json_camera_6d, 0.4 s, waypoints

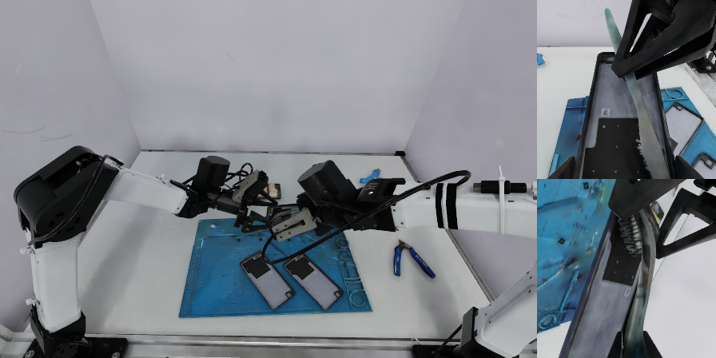R 90 70 660, -27 4 96, -45 -89 -9, 15. L 10 91 689, 95 28 13, -9 63 -77, 74. Camera 656, 1 -76 -65
{"right": {"position": [0.090, 0.070, 0.660], "rotation": [-0.850, 0.462, -0.255, -0.454, -0.886, -0.092], "gripper": 0.015}, "left": {"position": [0.010, 0.091, 0.689], "rotation": [0.299, -0.723, -0.623, -0.086, 0.630, -0.772], "gripper": 0.074}}

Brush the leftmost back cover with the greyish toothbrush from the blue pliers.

{"right": {"position": [0.124, 0.056, 0.666], "rotation": [-0.845, 0.459, -0.273, -0.452, -0.887, -0.092], "gripper": 0.000}, "left": {"position": [0.010, 0.089, 0.688], "rotation": [0.304, -0.721, -0.623, -0.081, 0.632, -0.771], "gripper": 0.063}}
